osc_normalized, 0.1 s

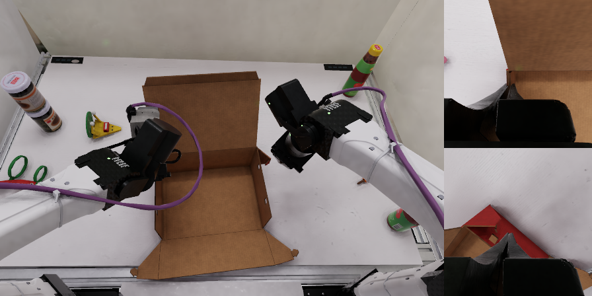R 307 -170 131, 42 -18 -89, -68 -71 -17, 0. L 305 140 103, 69 7 -72, 10 -99 0, 5. Camera -1 5 702, 51 -4 -86, -2 -100 4

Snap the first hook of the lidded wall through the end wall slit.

[-0.005, -0.001, -0.001, 0.000, -0.006, 0.012, 1.00, 0.000, 0.000, 0.000, 0.000, 0.000, 0.000, 1.00]
